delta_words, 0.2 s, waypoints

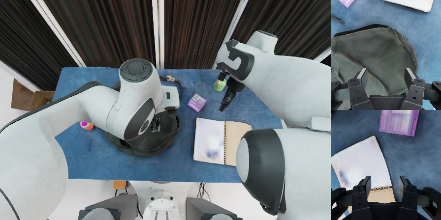R 271 742 317, -20 90 -39, 43 44 79, 44. L -28 640 216, 9 100 1, 9 0 -100, 58. Camera 848, 1 93 37, 100 -1 0

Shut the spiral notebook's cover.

R right 39 down 6 near 8 tipnear 8 ccw 4 tipleft 2 close 1 L right 0 open 1
